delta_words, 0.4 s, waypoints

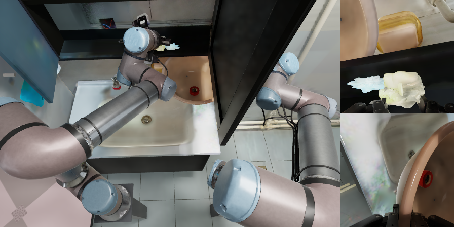R 222 759 562, -51 80 33, -77 -59 23, 16. L -63 649 736, 18 65 74, -97 0 24, 50. Camera 1008, -2 88 48, 100 2 0

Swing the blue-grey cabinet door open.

R right 0 tipaway 0 close 16 L right 24 away 12 cw 20 close 40
